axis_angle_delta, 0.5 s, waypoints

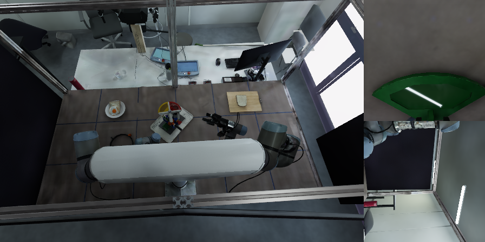R 378 -203 471, 34 92 21, -8 -19 98, 87. L 206 285 35, -32 39 -86, -77 -64 0, 28. Camera -192 -6 1651, 42 -3 -91, -7 -100 0

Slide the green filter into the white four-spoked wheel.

right position: 0.0 0.0 0.0; gripper: 8.8
left position: -0.4 0.7 -1.2; rotation: 0.95 0.07 0.32 0.3; gripper: 2.8
